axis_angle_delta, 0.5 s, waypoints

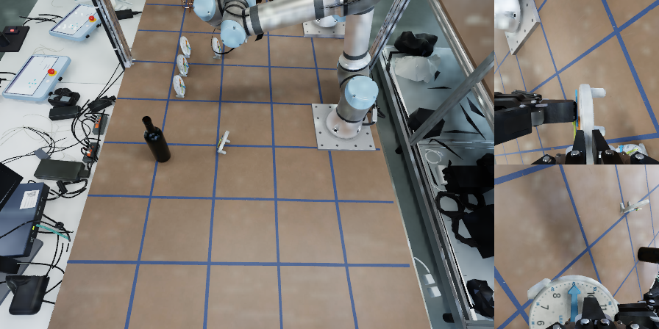R 451 9 220, 30 64 -70, 30 63 71, 0. L 487 39 231, -30 -64 -71, 29 65 -70, 10. Camera 449 1126 1008, -3 -48 -88, -100 -2 4

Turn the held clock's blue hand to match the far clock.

right position: -1.0 -1.6 -2.2; rotation: -0.65 0.76 0.04 0.1; gripper: 0.0
left position: 0.0 0.0 0.0; gripper: 0.0
